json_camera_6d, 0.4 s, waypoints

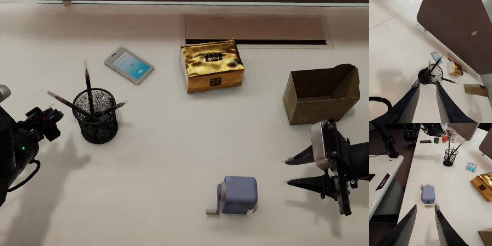R 195 87 769, -88 22 42, 3 -86 51, 33. L -258 -10 792, 12 -50 86, 81 -45 -38, 34. Camera 866, 3 -50 -87
{"right": {"position": [0.195, 0.087, 0.769], "rotation": [-0.474, -0.464, -0.749, 0.032, -0.858, 0.512], "gripper": 0.033}, "left": {"position": [-0.258, -0.010, 0.792], "rotation": [-0.577, -0.737, -0.351, 0.808, -0.453, -0.377], "gripper": 0.034}}

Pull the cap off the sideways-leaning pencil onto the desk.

{"right": {"position": [0.194, 0.087, 0.769], "rotation": [-0.473, -0.464, -0.749, 0.031, -0.858, 0.513], "gripper": 0.034}, "left": {"position": [-0.255, -0.053, 0.848], "rotation": [-0.565, -0.739, -0.367, 0.820, -0.450, -0.355], "gripper": 0.034}}
